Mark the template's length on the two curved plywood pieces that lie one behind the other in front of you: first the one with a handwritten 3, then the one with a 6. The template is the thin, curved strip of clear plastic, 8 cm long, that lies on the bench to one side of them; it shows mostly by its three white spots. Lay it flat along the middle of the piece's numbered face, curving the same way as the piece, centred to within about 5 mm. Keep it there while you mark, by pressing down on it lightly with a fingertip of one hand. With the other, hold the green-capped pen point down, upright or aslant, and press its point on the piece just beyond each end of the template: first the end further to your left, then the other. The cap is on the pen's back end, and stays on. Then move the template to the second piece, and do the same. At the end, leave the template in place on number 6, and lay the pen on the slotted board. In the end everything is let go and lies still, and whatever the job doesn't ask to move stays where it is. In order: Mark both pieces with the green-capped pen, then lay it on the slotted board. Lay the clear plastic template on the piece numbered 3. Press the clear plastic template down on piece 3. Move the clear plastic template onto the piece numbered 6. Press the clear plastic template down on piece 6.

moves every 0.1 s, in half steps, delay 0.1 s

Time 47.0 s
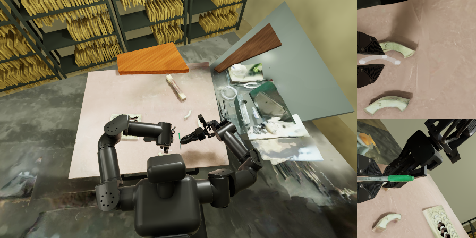C560 R505795379409529469490555583007e599756324 L481812364500600500510500599016e422709352

L498498474500506500504e498476498
L494494501
L497496506502500500490
L498498502
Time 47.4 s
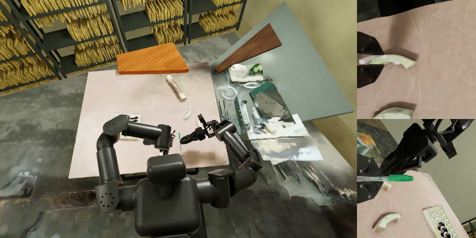C560 R505795379409529469490555583007e599756324 L481812362500600500512500599016e422707352

L498498502500500500504
hold
L500498502502500500490
hold
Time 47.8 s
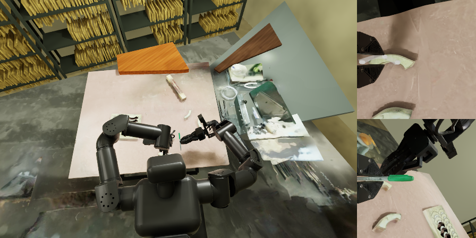C560 R505795379409529469490555583007e599756324 L481811363500600501512499599016e421707352

L500498500500500500504
L500500500
L500500500500500500490
hold
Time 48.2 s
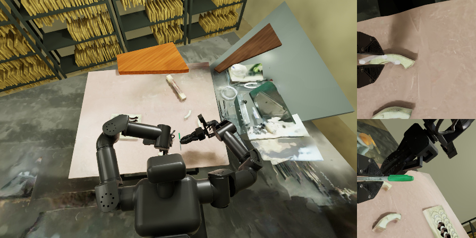C560 R505795379409529469490555583007e599756324 L481811363500600500512500599016e421707352

L494508501500500500504
L490518501
L484524501498502500490
L482524498
